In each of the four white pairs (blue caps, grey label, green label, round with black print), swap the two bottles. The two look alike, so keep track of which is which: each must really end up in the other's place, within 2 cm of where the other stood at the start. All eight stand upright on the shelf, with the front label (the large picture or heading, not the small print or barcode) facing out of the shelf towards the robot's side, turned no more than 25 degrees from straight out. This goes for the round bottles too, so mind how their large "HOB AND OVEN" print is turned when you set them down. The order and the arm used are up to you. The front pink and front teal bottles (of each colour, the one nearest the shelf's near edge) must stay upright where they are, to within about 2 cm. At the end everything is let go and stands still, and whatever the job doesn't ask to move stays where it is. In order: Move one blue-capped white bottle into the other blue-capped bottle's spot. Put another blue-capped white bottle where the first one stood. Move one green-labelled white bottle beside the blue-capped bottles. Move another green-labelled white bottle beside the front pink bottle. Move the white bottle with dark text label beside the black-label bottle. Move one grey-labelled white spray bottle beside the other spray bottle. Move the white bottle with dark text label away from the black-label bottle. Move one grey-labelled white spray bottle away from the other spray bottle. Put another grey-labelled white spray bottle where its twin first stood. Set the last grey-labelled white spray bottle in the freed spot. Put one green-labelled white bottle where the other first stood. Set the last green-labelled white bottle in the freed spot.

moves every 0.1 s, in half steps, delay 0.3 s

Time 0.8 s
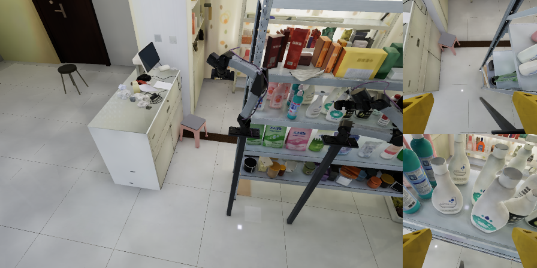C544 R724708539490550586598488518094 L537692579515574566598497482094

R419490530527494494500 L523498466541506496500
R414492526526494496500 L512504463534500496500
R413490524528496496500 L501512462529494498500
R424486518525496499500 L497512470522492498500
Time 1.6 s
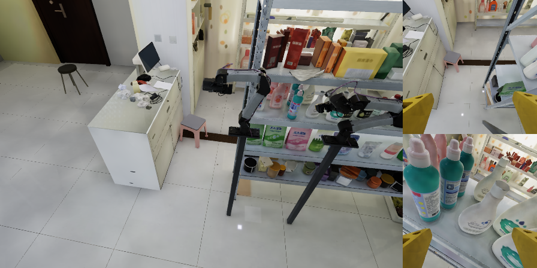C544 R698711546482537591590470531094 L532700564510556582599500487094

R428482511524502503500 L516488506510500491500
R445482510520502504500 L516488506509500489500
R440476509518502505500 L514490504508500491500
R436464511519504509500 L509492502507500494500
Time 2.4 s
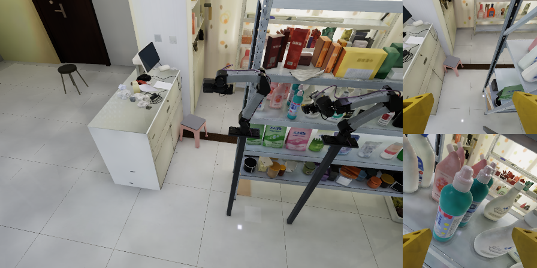C544 R677712548481525595586457528094 L534698565513551585599499486094

R434460511517504514500
R431462514517504514500
R416464521519504513500
R412468528518504511500
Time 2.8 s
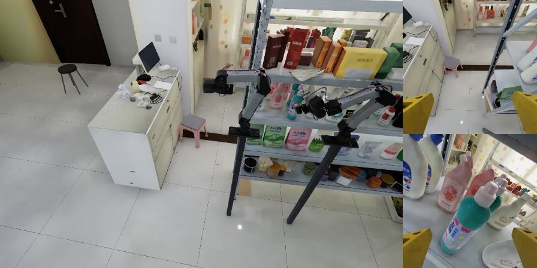C544 R667712550481520596585455526094 L535698565513551585599499486094

R411464531517502516500
R412460534516500520500
R433462528514498519500
R432466533514496521500
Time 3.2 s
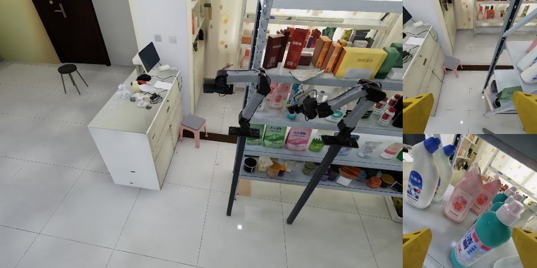C544 R653712552480513597584452524094 L535698565513551585599499486094

R428470538514494521500
R434474536514496519500
R431478541514494519500
R430476546516492520500
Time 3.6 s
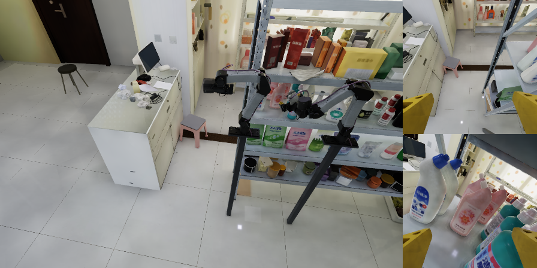C544 R643711557479506598586454522094 L535698565513551585599499486094

R427478551518492520500
R439490547515494514500
R455496538512496511500
R465498531509498510500
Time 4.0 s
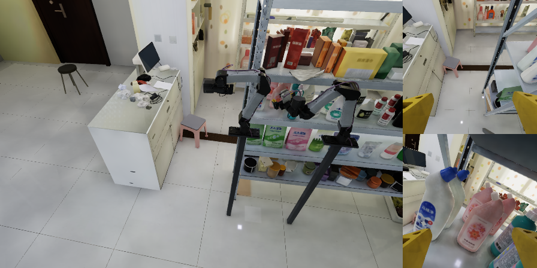C544 R633711564478499598588458520094 L535698565513551585599499486094

R471500527507500508500
R476502524506500507500
R479502521504500505500
R483502520504500505500
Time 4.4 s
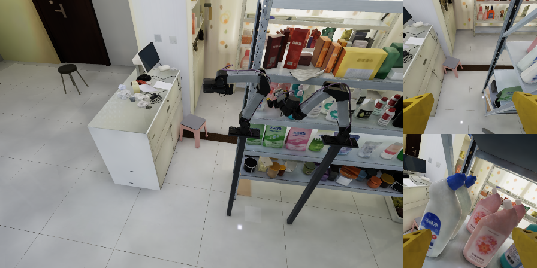C544 R627713570478495597589459518094 L535698565513551585599499486094

R483504520504500505500
R482506518
R482508518
R486504515
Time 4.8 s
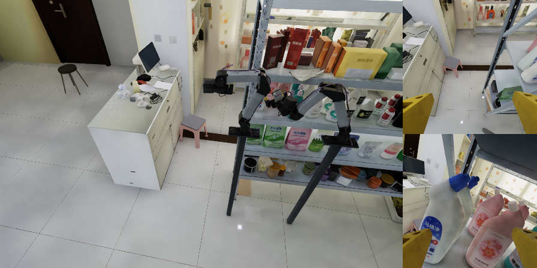C544 R625714572479494598590460517094 L534698565513551585599499486094

R491500511
R492498509
R493498506
R493498506
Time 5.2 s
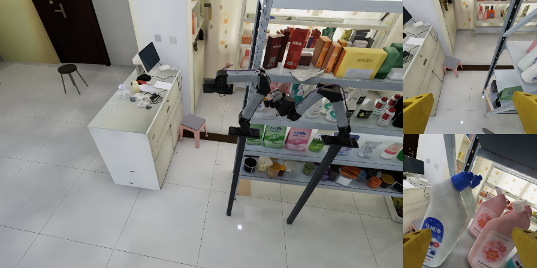C544 R624715573479494598590459517094 L534698565513551585599499486094

R493498506
R493498506
R495498504
hold
hold
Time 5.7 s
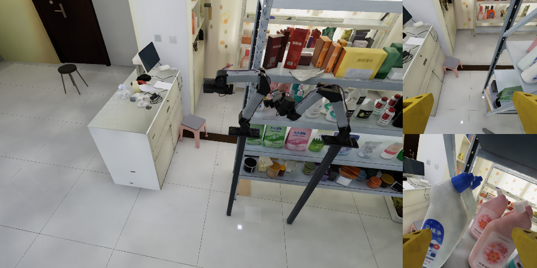C544 R623715574479493597590461517094 L534698565513551585599499486094

hold
hold
hold
R479500521507498504500
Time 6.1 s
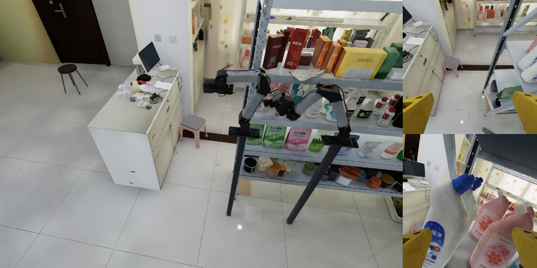C544 R623715574478492597591461517094 L534698565513551585599499486094

R458498542515496510500
R458500542517496509500
R464498542515496508500
R469490536515496508500
R468482534514496511500
R474488533513496509500
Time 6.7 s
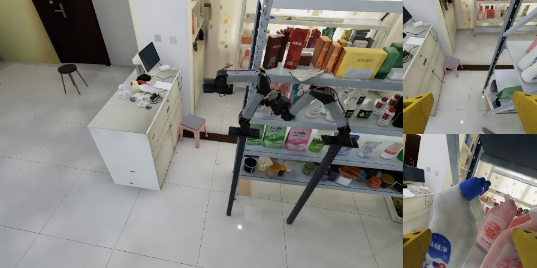C544 R617717581478486597592463515094 L534698565513551585599499486094

R481496528509496503500
R482496524509496503500
R486496515507498502500
R488496514507498502500
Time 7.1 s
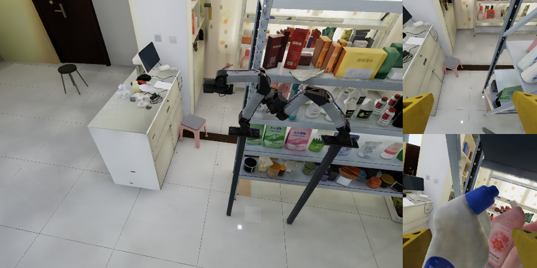C544 R613715587478478595594468514094 L534698565513551585599499486094

R489498514507498502500
R490500515507498502500
R493502512
R493504511
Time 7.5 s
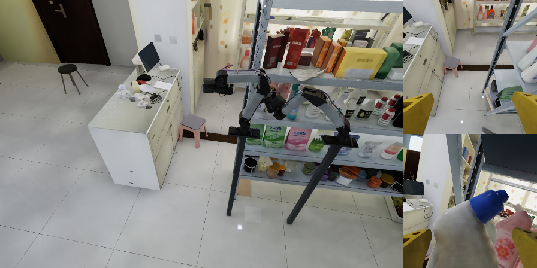C544 R610714590478474594594470513094 L534698565513551585599499486094

R493502511504500501500
R492504515
R493506512504500501500
R497508509
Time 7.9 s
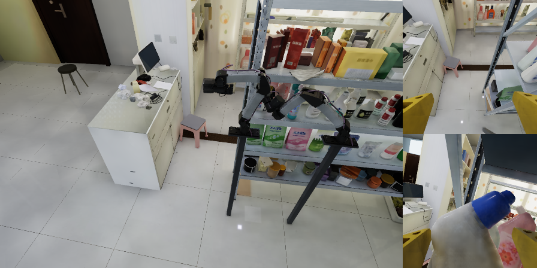C544 R610714592479472593595471513094 L534698565513551585599499486094

R499506502
hold
hold
R498504499
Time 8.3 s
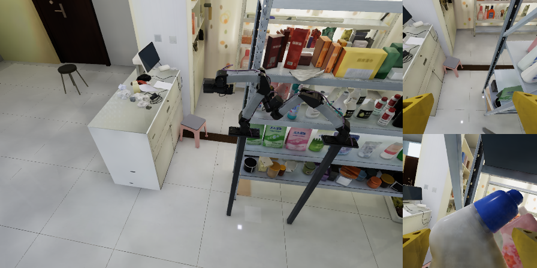C544 R609715594480470593595471512094 L534698565513551585599499486094

R498504499
R498504499
R498504501
R498504501
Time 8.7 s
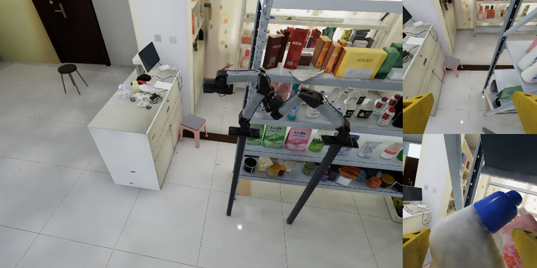C544 R609714594479469593595472512094 L534698565513551585599499486094

R498504501
hold
R500502500499500498460
R500502500500500500460
R500502500498500501472
R502502501498502501477
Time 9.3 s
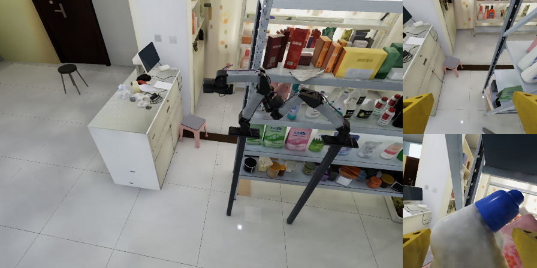C544 R609715594478469593595471513076 L534698565513551585599499486094

R502502501498502501478
R502502501498502501478
hold
hold
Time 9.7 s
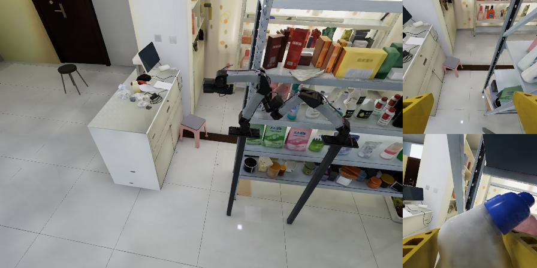C544 R608715594478469593595471513070 L534698565513551585599499486094

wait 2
R500490500
R500478500498500499490
R500474500
R502470499500500500490
R504470499
R506470498
R506470498
R506470498
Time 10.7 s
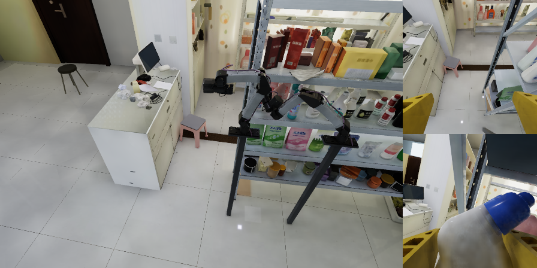C544 R608715594477470593594470513070 L534698565513551585599499486094

R506470498
R506470498
R506470498
R508470498
R506470498502500508490
R503472497504500507490
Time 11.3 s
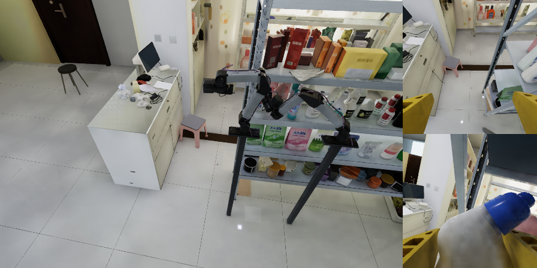C544 R608715594477472593594468513070 L534698565513551585599499486094

R501472498504500507490
R501472496504498507490
R501472496506498507490
R501474496506498507490
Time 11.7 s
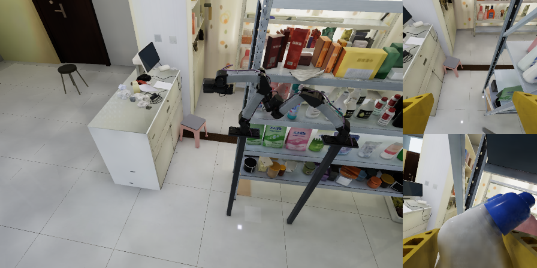C544 R609715594478473594594468512070 L534698565513551585599499486094

R501474496506498507490
R501474496505498509490
R501476496505498509490
R501476496505498509490
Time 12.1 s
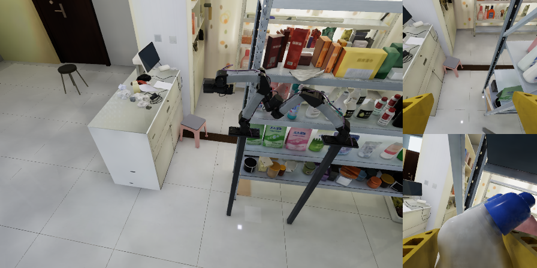C544 R609715594479473594594467512070 L534698565513551585599499486094

R501476496505498509490
R499480496504498507490
R499484498504498505490
R498490499
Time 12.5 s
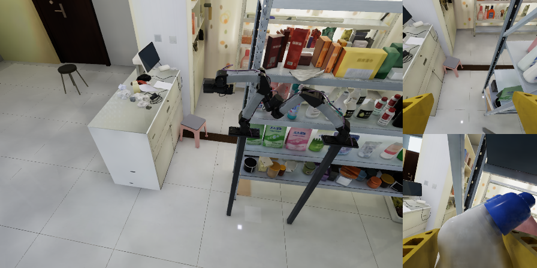C544 R609714594479472594594468512070 L534698565513551585599499486094

R496494499
R496498499
R496498499
R496498499
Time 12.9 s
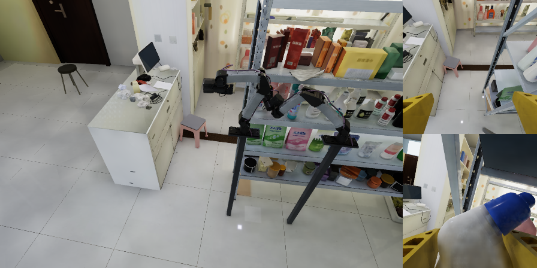C544 R609712594480471594595471511070 L534698565513551585599499486094

R499502488496498501490
R504506478492500502490
R513508467490500501490
R518512455485500500490
R523520449485500498490 L527514492489496499500
R526524453484502496490 L552528485479494498500
R527528459484502496490 L574540476470490498500
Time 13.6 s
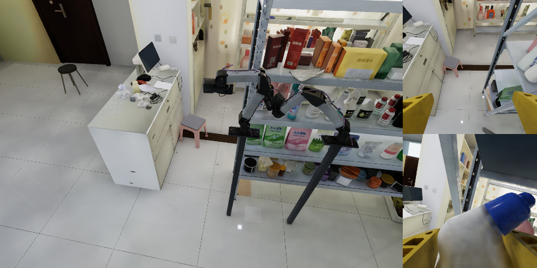C544 R610709590479471593595472513070 L534698565513551585599499486094

R525530472486504496490 L559528480475492499500
R532530466486500496490 L558528479470492498500
R538530453486498494490 L560530478467490495500
R545530441483494492490 L576536473462488492500
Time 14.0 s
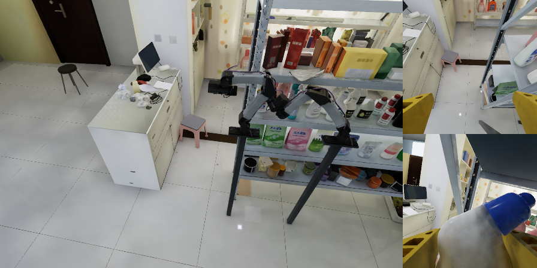C544 R613708583477475594595473516070 L544702563510559580599499489094

R533526455486498496490 L556526477472488496500
R535526450487492498490 L555524475474488497500
R542532446488490495490 L557528473475490495500
R551542441487486491490 L561532474474492495500
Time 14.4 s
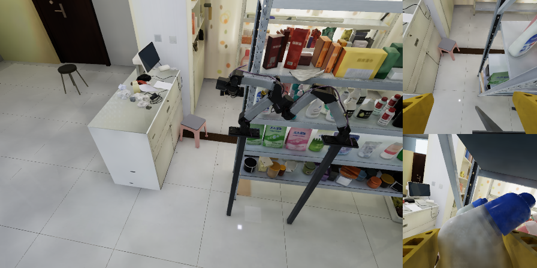C544 R618706575473478594594474521070 L555705560508570571599499490094

R554534436488484495490 L557524475480494497500
R555526433487480500490 L549520475485494498500
R558526435488480501490 L539520478487492498500
R561526438488480501490 L537518478491494498500
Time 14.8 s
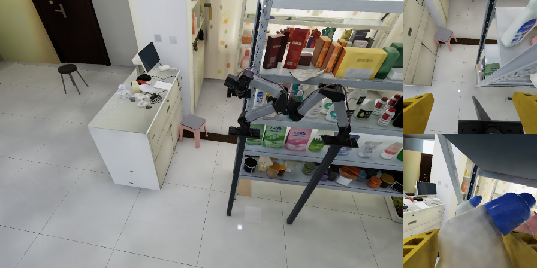C544 R625706566466482592592474529070 L566709557510577563599497488094

R561530440488480501490 L534514482493498498500
R565534443489480499490 L526512484496496499500
R568530448493480498490 L528510488499500496500
R572526454495482497490 L529508491503504497500
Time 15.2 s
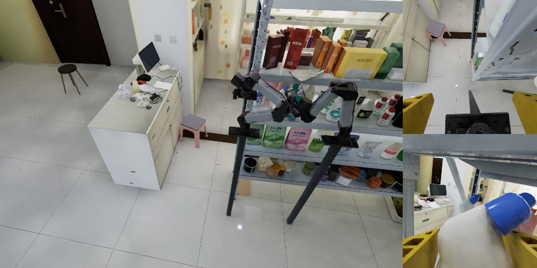C544 R634703556456483588589479540070 L574712554513580559599495485094

R564524462497484497490 L520504496506500498500
R567518474500488494490 L527502498509506495500
R570516481506490492490 L534500500512510492500
R568518490509492489490 L537498506515512487500
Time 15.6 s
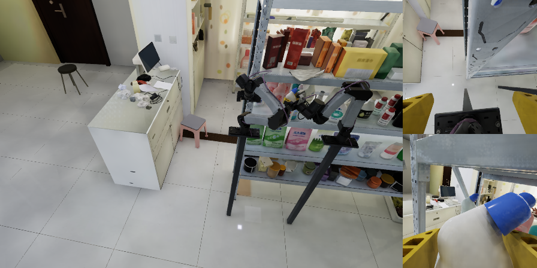C544 R646701548447482583585481549070 L581714551520580556597490479094

R560522497512494484490 L542496508516516483500
R552520506514498483490 L544492514517516480500
R548520507516498483490 L547488517518518478500
R547514509514500485490 L552484522520518475500
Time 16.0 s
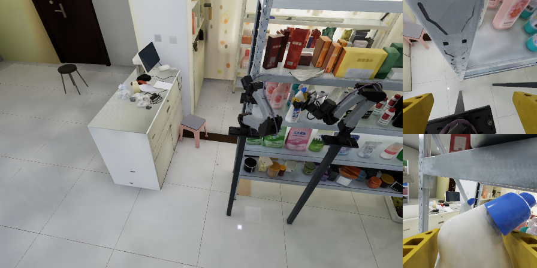C544 R657697545443476578582481554070 L589716548534577554592484465094

R547508511516502489490 L552480526521514473500
R530516510509502489490 L549478531521508473500
R508532506502500485490 L543474539521500471500
R492546502497500482490 L542470544523496470500
